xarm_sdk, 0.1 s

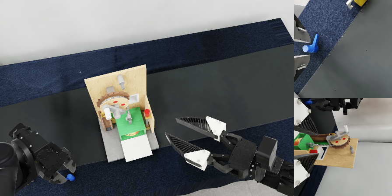R 418 -114 226, 68 68 -28, 71 -71 -1, 49. L 405 226 40, -14 -12 -98, 63 -78 1, 26. Camera 151 24 1007, 43 -10 -90, -22 -97 0
right.set_servo_cartesian([418.3, -113.6, 226.0, -178.6, -73.8, 43.8])
right.set_gripper_position(497)
left.set_servo_cartesian([404.8, 225.7, 40.0, 179.7, 10.9, 38.8])
left.set_gripper_position(269)

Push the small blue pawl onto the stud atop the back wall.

right.set_servo_cartesian([418.3, -113.7, 225.9, -178.5, -73.8, 43.7])
right.set_gripper_position(505)
left.set_servo_cartesian([403.6, 224.9, 35.8, 179.8, 10.8, 38.8])
left.set_gripper_position(270)
